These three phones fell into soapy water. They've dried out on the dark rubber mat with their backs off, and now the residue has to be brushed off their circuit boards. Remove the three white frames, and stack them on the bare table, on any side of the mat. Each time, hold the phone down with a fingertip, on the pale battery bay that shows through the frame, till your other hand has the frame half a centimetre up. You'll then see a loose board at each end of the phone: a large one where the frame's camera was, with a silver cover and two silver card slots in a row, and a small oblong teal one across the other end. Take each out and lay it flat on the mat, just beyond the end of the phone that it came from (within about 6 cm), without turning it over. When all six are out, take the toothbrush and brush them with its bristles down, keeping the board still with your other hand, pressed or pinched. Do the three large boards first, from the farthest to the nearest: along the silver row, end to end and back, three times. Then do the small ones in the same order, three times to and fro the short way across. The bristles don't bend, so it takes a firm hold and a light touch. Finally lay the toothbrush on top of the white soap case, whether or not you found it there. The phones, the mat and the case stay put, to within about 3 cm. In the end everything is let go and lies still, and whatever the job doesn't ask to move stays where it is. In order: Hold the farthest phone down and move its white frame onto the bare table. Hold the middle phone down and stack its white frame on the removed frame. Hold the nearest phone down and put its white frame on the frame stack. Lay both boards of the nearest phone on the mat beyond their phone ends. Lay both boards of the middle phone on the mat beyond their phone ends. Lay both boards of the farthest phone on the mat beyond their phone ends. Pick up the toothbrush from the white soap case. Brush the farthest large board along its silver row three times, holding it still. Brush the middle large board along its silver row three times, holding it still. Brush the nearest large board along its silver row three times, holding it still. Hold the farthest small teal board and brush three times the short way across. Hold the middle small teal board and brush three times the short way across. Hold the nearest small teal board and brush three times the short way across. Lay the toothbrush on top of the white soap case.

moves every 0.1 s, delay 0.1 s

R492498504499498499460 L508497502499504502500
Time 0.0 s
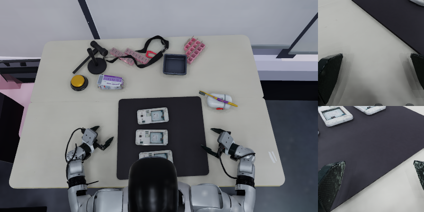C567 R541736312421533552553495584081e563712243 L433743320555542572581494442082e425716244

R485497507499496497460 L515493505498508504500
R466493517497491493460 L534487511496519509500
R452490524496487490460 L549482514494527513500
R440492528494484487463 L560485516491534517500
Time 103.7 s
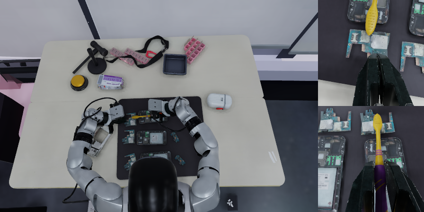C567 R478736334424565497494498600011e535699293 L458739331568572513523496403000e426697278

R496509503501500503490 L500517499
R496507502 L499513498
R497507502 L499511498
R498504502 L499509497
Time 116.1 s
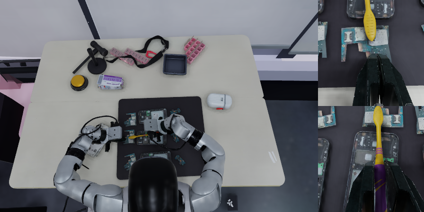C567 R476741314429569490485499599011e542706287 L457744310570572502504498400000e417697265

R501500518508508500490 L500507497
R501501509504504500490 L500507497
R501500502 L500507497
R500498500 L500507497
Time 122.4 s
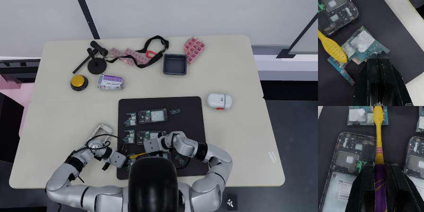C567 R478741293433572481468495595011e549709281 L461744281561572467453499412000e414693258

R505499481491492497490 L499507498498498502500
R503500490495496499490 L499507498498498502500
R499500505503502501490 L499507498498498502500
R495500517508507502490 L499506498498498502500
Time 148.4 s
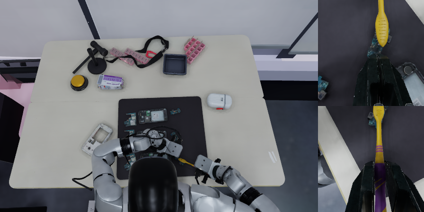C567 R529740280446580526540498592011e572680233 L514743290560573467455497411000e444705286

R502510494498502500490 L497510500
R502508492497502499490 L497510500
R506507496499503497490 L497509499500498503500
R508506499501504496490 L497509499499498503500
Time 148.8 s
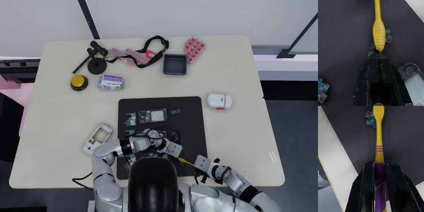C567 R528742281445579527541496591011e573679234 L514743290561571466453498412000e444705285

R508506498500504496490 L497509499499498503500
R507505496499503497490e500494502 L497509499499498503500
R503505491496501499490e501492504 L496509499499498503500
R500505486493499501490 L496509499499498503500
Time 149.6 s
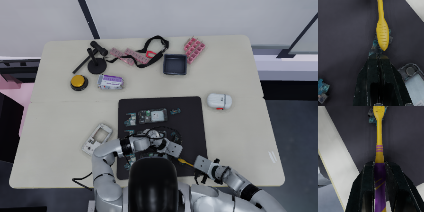C567 R528743280445580525539497592011e573678236 L515744290561571466453499412000e444706285

R504504494497502499490 L497509499499498503500
R506504498500504498490 L497509499499498503500
R508504501502505496490 L496509499499498503500
R510505504503506495490e500495502 L496509499499498503500
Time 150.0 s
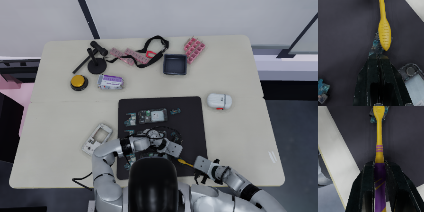C567 R528743280446580526539497592011e573677237 L515744290561571466453499412000e444706285

R507504500501504497490e500494504 L496509499499498503500
R505504496499503499490 L497509498499498503500
R502504490496502500490 L496509498499498503500
R499504487494500501490 L496509498499498503500
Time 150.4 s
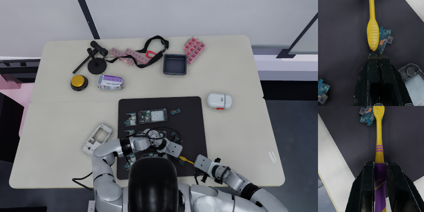C567 R529743282448580530542493591011e573676238 L515744290561571466453499412000e444706285

R497504484492498502490 L496509498499499503500
R496504482491497503490 L496509498499499503500
R498504485492498502490 L496509498499499503500
R500504489495500501490 L496509499499498503500
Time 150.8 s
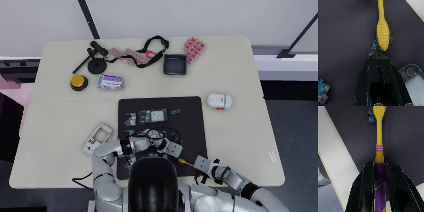C567 R528743280445580525539498592011e573676238 L515744290562571467453499412000e444706285

R504504495498502499490 L496509499499498503500
R506504499500504497490e500495502 L496509498499498503500
R508504502502505496490e500495502 L496509498499498503500
R509504503503506496490 L496509498499498503500
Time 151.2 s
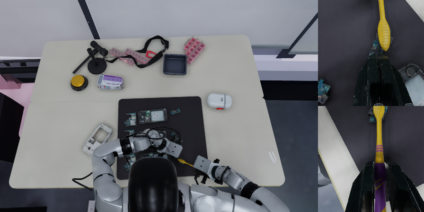C567 R528743280446580525539497592011e573675239 L515744290562571467453499412000e444706285

R508504502502505497490 L496509498499499503500
R506504497500503498490 L496509498499499503500
R501504490496501500490 L496509498499499503500
R499504486493499501490 L496509498498498503500
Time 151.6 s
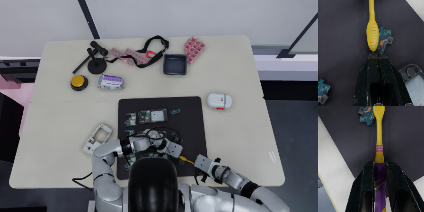C567 R530743282448580531542493590011e573675239 L515744290562571467453499412000e444706285

R497504484492498502490 L496509499498498504500
R496504482491497503490 L496509498499498504500
R498504485493499502490e500494504 L495509498499498503500
R500503489495500501490e500494504 L496509499499498503500
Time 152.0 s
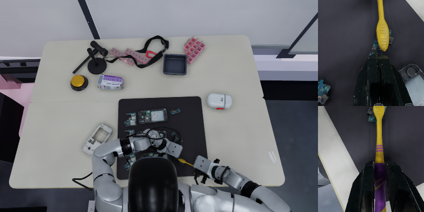C567 R528743280446580525539498592011e573674240 L515744290562571467453499412000e444706285

R504503495499502499490 L496509498499499503500
R507503502502504497490 L495509498498499503500
R509503505503505496490 L495509498498499503500
R509503504503505496490 L496509498499498504500
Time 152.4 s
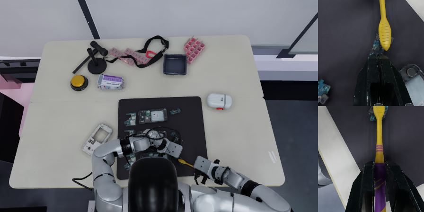C567 R529743280446580526540497592011e573673241 L515744290562571467453499412000e444706285

R507503499501504497490 L496509498499498504500
R505504497500503498490 L495509498499498504500
R503502495 L495509498498499503500
R502502493 L496509498498499503500
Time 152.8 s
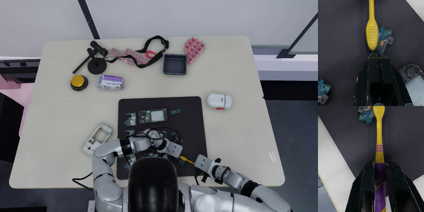C567 R530743282449580531543493590011e573673241 L515744290562571467453499411000e444706285

R502494493e498493494 L496508498498499503500
R501487494e496492488 L495508498499498504500
R501483497 L495501499499498504500
R501483500 L494493499499498504500
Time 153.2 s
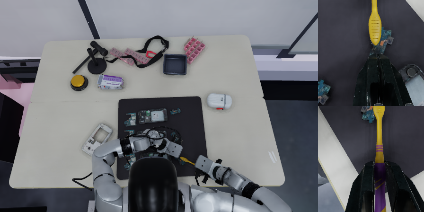C567 R530742281450581530543494590011e573672239 L515744290562571467453499412000e444706285

R506490507499505500490 L491474502498499503500
R510494516499510500490 L491455505
R521497539500521502490 L491449507
R531497557501531503490 L490454507
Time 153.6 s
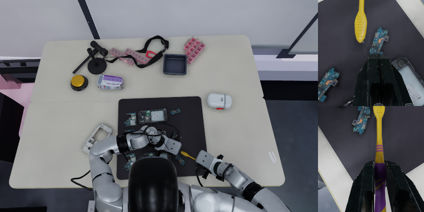C567 R531736287450579535548492587011e572671239 L512734292560574468455498411000e442701287

R539497571501539504490 L493473505
R543498573500543505490 L496488503
R545497578502545505490 L499498501
R547496580504546505490 L499500502
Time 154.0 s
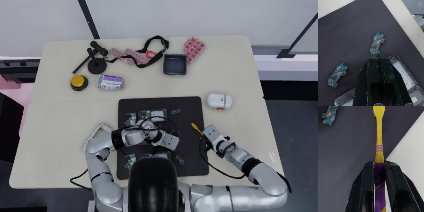C567 R541733314464577553577492563011e571669256 L510725293560573467454497411000e440696289

R549493583507547505490
R552481575515546508490
R533470556517529507490
R515463541516513503490e504513496
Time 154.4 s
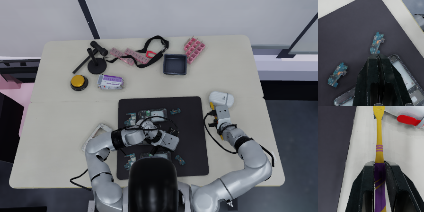C567 R557737336492575565598495518011e565671271 L510725293560573467454497411000e440696289

R505475520509503500490
R506488508504502499490
R507492505503502498490
R508496502501502498490
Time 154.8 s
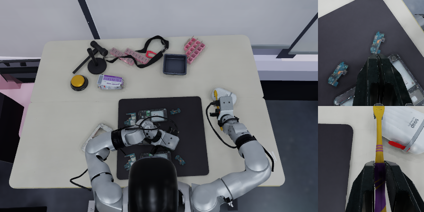C567 R557730343493568573599498512011e566674270 L510725293560573467455496411000e440696289

R508497501
R507498501
R507497501
R507497501
R508497501
R507497501
R507497501
R507497501
R507497501
R507497501
R508498501
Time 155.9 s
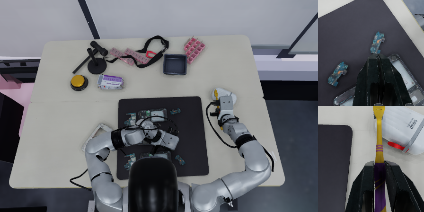C567 R557730343493568573599498511011e566674270 L510725293560573467455496411000e440696289

R507499500
R505499500
R504499500
R504499499
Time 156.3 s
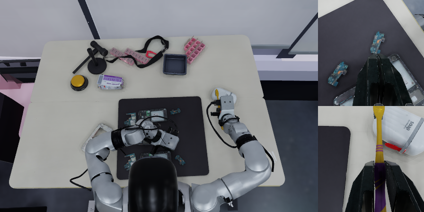C567 R558729343494568573599497511011e566674270 L510725293560573467455496411000e440696289

R503499500
R503499500
R503499500
R503499500
R503499500
R503499500
R503499500
R502500500
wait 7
R500497497
R500493494
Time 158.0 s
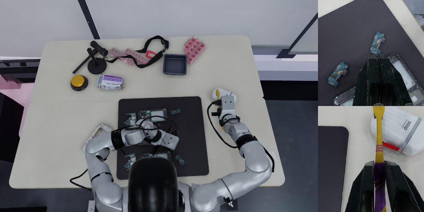C567 R559729343495568573599497510011e566674270 L510725293560573467455496411000e440696289

R499485487
R496479482
R493479480
R492482481
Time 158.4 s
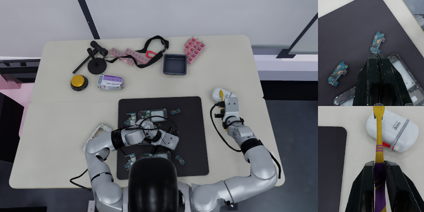C567 R561723339497567574599495509011e569671265 L510725293560573467455496411000e440696289

R493489488
R494494494
R495499498
R497501498
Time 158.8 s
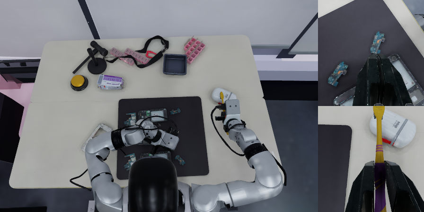C567 R560719335496567574599495510011e570668261 L510725293560573467455496411000e440696289

R498501499
R498502499
R498501499
R498501499
R498501499
R498501499
R498501499
hold
